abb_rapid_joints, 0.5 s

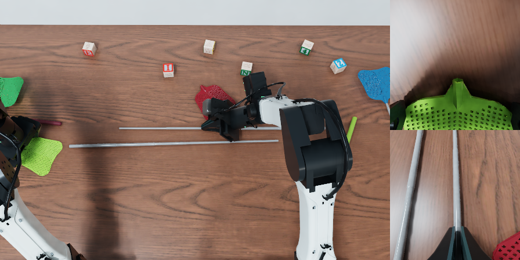R joints 12 132 77 -17 -55 -68, 403 -28 13, 1 84 -54, 100 -2 0, 7. L joints 31 124 83 -46 -2 -38, 336 472 15, 2 8 -100, 94 -34 -1, 86. Camera 3 -16 893, 41 2 -91, 1 -100 -2
T_ROB_R: MoveAbsJ [12.3,132.1,76.8,-16.6,-54.9,-68.2], vmax, fine, tool0;
T_ROB_R: g_MoveTo 7.3;
T_ROB_L: MoveAbsJ [30.8,123.8,82.6,-46.3,-2.3,-37.6], vmax, fine, tool0;
T_ROB_L: g_MoveTo 85.8;

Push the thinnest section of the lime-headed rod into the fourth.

T_ROB_R: MoveAbsJ [12.4,130.2,76.7,-17.8,-54.9,-68.1], vmax, fine, tool0;
T_ROB_R: g_MoveTo 0.6;
T_ROB_L: MoveAbsJ [30.7,122.5,84.5,-49.5,-2.3,-37.1], vmax, fine, tool0;
T_ROB_L: g_MoveTo 81.3;
